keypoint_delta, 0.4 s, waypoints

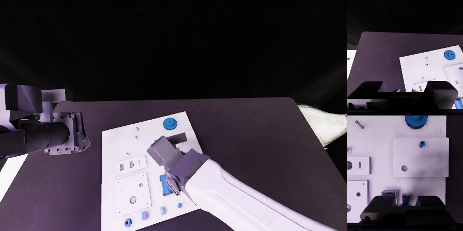R 5 535 105, -8 94 32, 96 -1 26, 12. L -284 398 183, -4 82 57, 100 1 6, 33. Camera 565, -2 81 58, 100 3 0

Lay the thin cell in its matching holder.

R499499501489500496513500502 L499500501497500497506500499
